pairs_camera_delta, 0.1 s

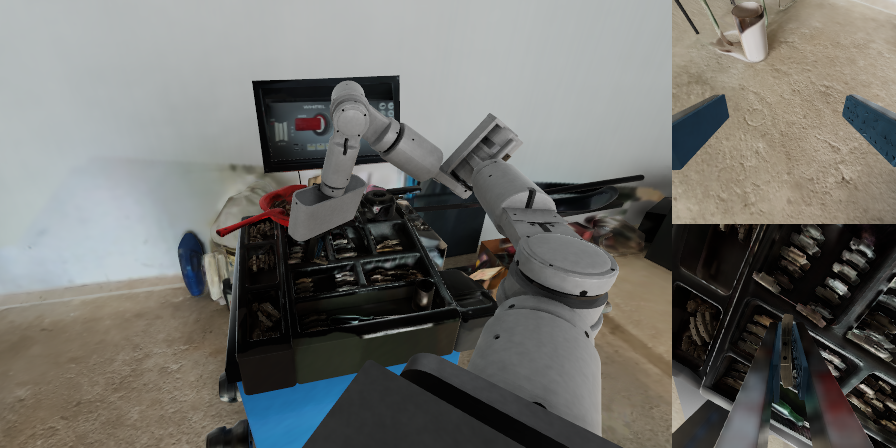R -47 64 713, -22 72 66, 73 -32 60, 8. L -663 712 311, -61 35 71, 61 -37 70, 94. Base. Head -54 29. Camera 468, 0 -88 -47

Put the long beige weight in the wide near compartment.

R: position x=+6 y=+9 z=-4 rotation rx=-0.7 ry=+0.4 rz=-0.6 grip=-8 | L: position x=+0 y=+0 z=+0 | base forward=+0 left=+0 turn_left=+0.0
